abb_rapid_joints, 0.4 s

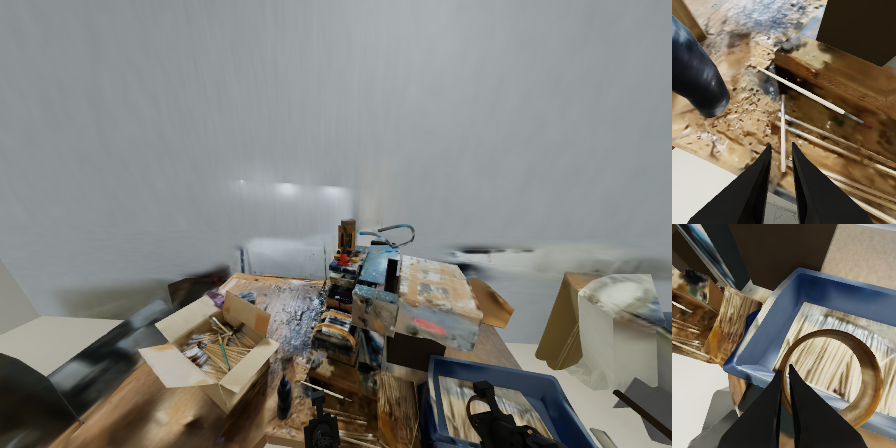R joints 18 -61 16 116 -68 -28 -26, 463 -338 175, 66 11 -74, 14 -99 -2, 8. L joints -9 2 -19 -93 26 30 -39, 522 115 44, 69 17 -70, 25 -97 0, 24. Torso joints -54. Base. Camera 145 58 885, 94 0 -33, 0 -100 0
T_ROB_R: MoveAbsJ [17.9,-61.2,16.5,116.3,-68.2,-27.9,-25.7], vmax, fine, tool0;
T_ROB_R: g_MoveTo 8.0;
T_ROB_L: MoveAbsJ [-9.1,2.2,-18.8,-92.5,25.6,29.7,-38.9], vmax, fine, tool0;
T_ROB_L: g_MoveTo 23.8;
Set_torso [-53.8];
Set_base [0.0,0.0,0.0];

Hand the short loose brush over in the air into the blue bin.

T_ROB_R: MoveAbsJ [21.4,-65.2,12.9,113.3,-70.4,-25.5,-20.7], vmax, fine, tool0;
T_ROB_R: g_MoveTo 0.0;
T_ROB_L: g_MoveTo 24.5;
